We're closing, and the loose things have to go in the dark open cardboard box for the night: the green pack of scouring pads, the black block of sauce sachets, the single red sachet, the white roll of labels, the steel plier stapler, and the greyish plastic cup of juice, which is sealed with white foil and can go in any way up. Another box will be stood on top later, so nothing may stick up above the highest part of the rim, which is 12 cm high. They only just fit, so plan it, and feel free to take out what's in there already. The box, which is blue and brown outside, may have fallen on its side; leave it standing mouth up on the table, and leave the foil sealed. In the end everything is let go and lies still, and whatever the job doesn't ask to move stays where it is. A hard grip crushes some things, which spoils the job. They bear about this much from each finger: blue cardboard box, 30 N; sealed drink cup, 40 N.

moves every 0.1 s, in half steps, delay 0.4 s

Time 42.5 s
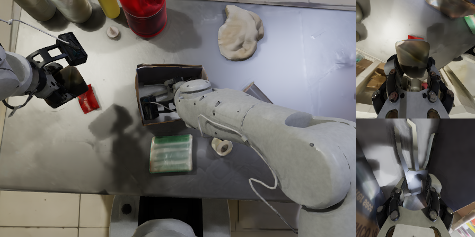C585 R502712290476592530478465591049e552589242 L431668283514599509556500417059e415552221

R501450496
R502420498
R504408497
R504402497
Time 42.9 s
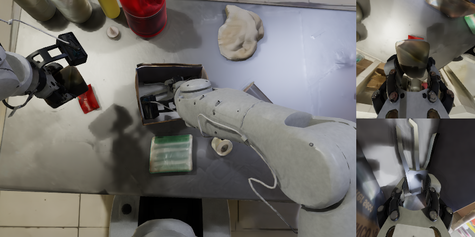C585 R502712289476592530478465591048e553587241 L431668283514599509556500417059e415552221

R503402495e534434470
R512404486498498500500e541434467
R520406474494496501500
R534430464494496499500
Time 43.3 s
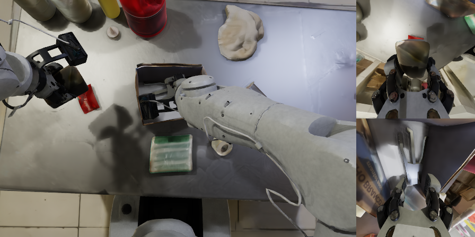C585 R503695288476593530478465591048e556576237 L431668283514599509556500417059e415552221

R541456457491494497500
R546472450489492498500
R549484451489494498500
R550496447488494498500
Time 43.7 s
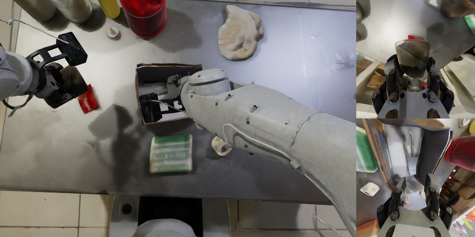C585 R507678283476593526476468592048e564564231 L431668283514599509556500417059e415552221

R550502445488492498500
R550510447488492498500
R548520447488494498500
R546524448488494498500
